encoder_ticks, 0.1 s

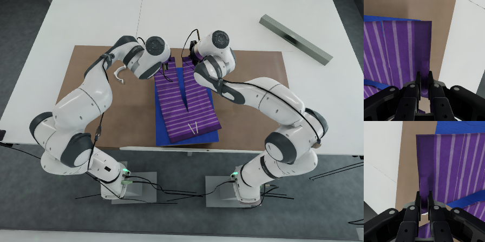R joints 36 -8 -3 -114 -4 141 108, 546 -43 350, 50 27 -82, -80 -23 -56, 12. L joints -32 -14 -8 -116 21 130 -144, 521 93 357, 56 -2 -83, 82 14 55, 12. Camera -197 -1 1182, 40 0 -92, 2 -100 1
2456,1953,2019,746,2001,3649,3282,12,1682,1892,1962,734,2291,3522,405,12

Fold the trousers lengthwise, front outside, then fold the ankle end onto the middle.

2467,1795,2025,639,1985,3705,3239,0,1653,1752,1964,637,2314,3602,490,0
